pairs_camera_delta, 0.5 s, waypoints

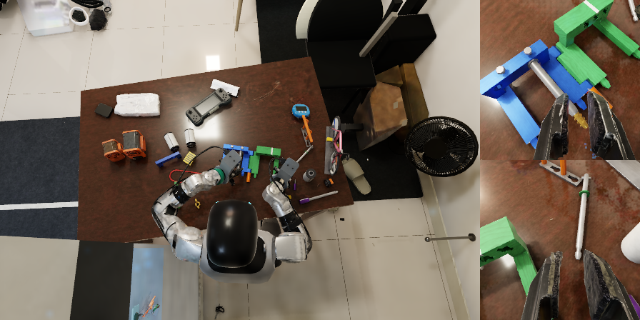R 195 33 1070, 47 -51 72, 79 61 -9, 19. L -4 30 1037, 63 -24 74, 59 76 -26, 20. Camera 1078, -1 -31 -95

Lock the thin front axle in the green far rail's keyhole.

R: position x=+11 y=-5 z=+8 rotation rx=-0.5 ry=+0.7 rz=+5.0 grip=+1 | L: position x=+0 y=+0 z=+0 grip=+1
